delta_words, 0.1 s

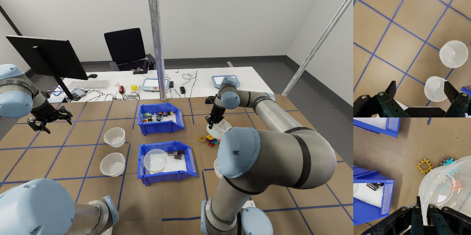R 213 710 569, -18 97 -18, 90 24 37, 8. L -568 552 438, -2 100 4, 82 0 58, 90. Camera 901, 0 74 68, 100 0 0

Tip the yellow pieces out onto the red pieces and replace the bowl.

R right 90 down 50 away 53 tipaway 3 cw 14 tipright 15 close 1 L right 0
